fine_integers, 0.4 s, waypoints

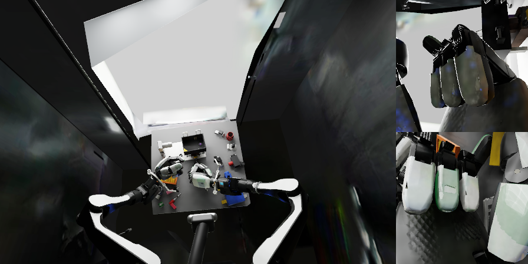R 431 20 15, 41 18 -90, 14 -98 -13, 12, tips 47 87 67, 52 51 73, 23 78 2, 36 76 -13, 48 75 -28. L 403 94 176, 32 -50 81, 77 -37 -53, 19, tips 30 -99 64, 34 -57 69, 9 -85 -1, 27 -83 -16, 40 -82 -29. Camera 74 8 1189, 43 0 -90, -4 -100 -2
43110,2019,1460,-29088,-1659,-6377,1230,4748,8653,6692,5225,5144,7345,2265,7772,165,3609,7571,-1339,4838,7476,-2846,40296,9375,17563,-394,7639,-20254,1907,2979,-9858,6392,3418,-5690,6883,943,-8511,-120,2657,-8265,-1629,3965,-8159,-2862

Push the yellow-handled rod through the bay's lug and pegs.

44149,2355,1670,-29002,-1649,-6321,722,4753,8669,6693,5225,5140,7347,2265,7772,165,3608,7571,-1340,4841,7477,-2843,40292,9372,17562,-390,7641,-20253,2400,2978,-9819,6385,3416,-5713,6875,943,-8511,-121,2657,-8265,-1629,3964,-8159,-2862
